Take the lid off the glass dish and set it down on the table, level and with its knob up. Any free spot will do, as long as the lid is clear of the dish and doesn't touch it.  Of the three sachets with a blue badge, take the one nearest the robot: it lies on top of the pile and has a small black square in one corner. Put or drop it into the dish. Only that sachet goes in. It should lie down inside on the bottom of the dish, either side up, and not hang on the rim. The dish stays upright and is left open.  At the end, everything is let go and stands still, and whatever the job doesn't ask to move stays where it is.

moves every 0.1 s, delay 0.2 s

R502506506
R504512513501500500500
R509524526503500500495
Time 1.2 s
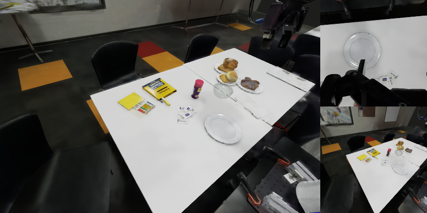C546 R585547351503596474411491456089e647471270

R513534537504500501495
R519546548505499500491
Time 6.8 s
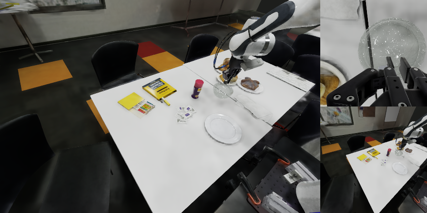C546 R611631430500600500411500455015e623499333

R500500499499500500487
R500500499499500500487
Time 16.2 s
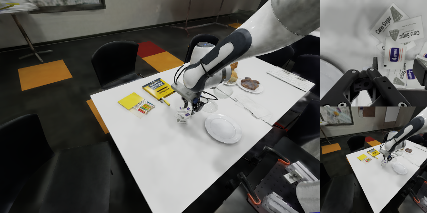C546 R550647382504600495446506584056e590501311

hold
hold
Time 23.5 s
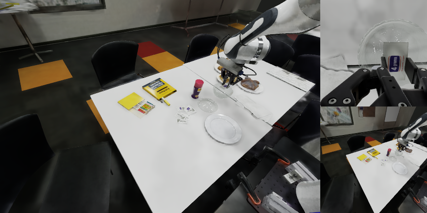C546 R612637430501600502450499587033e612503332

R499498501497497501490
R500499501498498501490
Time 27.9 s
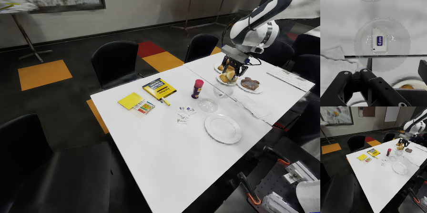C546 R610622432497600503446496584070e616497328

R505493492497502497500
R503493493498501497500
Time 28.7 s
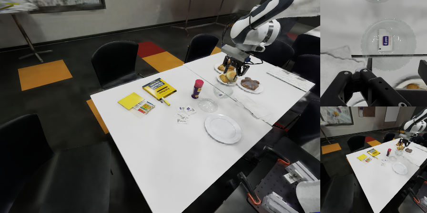C546 R611620430500600500447500585070e615496327

hold
hold
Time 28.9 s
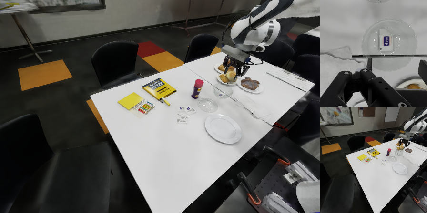C546 R611620429500600500448500585070e615496327

hold
hold
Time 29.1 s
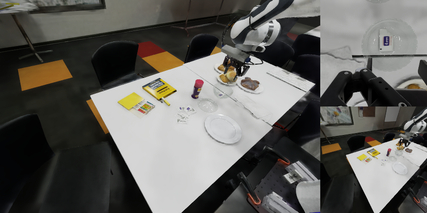C546 R611620429500600500448500585070e615496327

hold
hold
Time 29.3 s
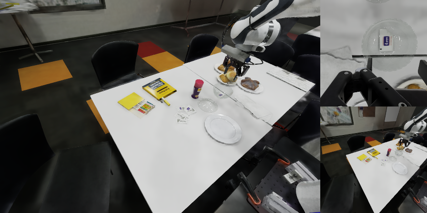C546 R611620429500600500448500585070e615496327

hold
hold
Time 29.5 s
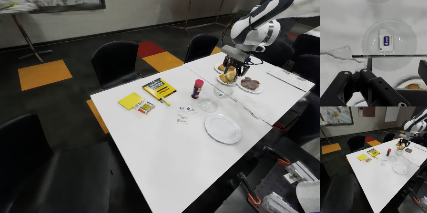C546 R611620429500600500448500585070e615496327

hold
hold
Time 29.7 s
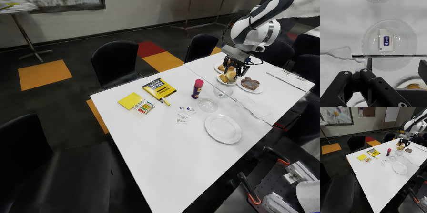C546 R611620429500600500448500585070e615496327

hold
hold
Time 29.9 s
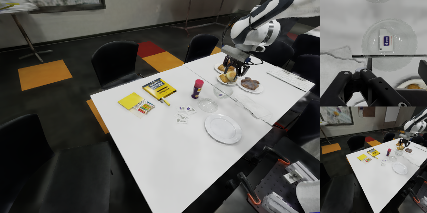C546 R611620429500600500448500585070e615496327

done
